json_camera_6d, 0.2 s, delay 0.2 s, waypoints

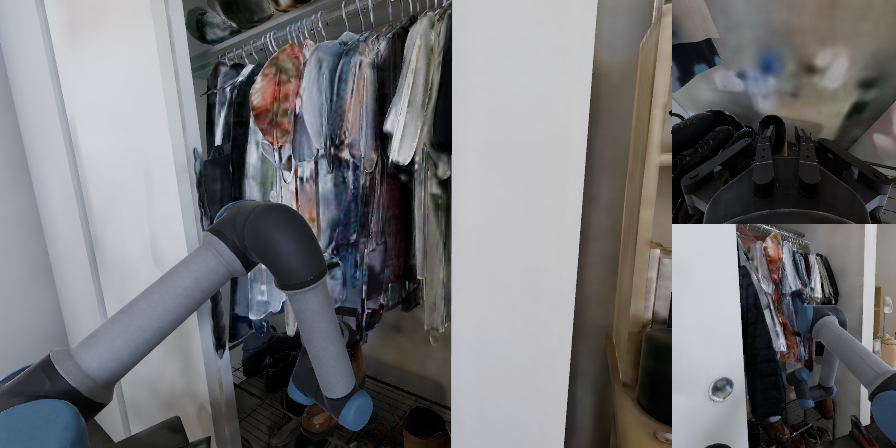R 58 352 1021, 37 31 88, 92 2 -40, 32. Camera 496, -6 -98 -18
{"arm": {"position": [0.058, 0.352, 1.021], "rotation": [0.141, -0.950, 0.279, 0.918, 0.020, -0.395], "gripper": 0.032}}

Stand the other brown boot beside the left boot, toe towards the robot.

{"arm": {"position": [0.059, 0.349, 1.020], "rotation": [0.137, -0.951, 0.276, 0.918, 0.018, -0.395], "gripper": 0.033}}
